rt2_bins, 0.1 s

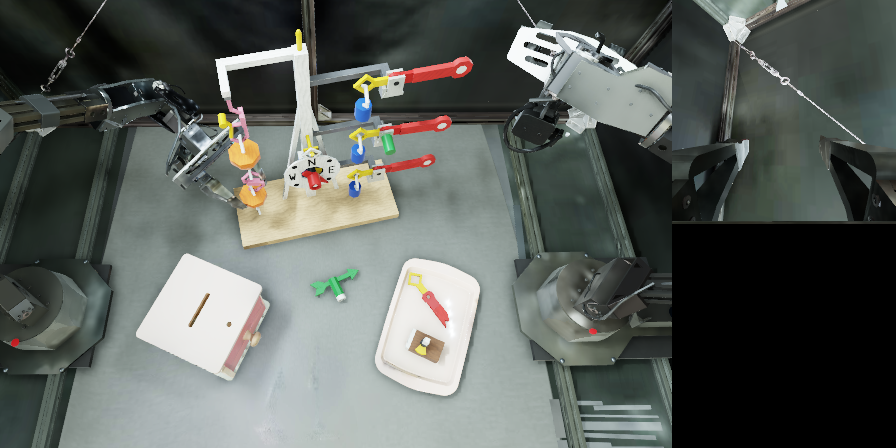R 308 -384 330, 72 -41 -55, 49 87 0, 62. L 184 104 122, -52 -66 -55, -80 60 3, 46. Camera -196 -27 821, 42 -2 -91, -2 -100 1

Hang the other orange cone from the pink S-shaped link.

0 128 128 128 128 128 128 6 128 128 127 128 128 128 132
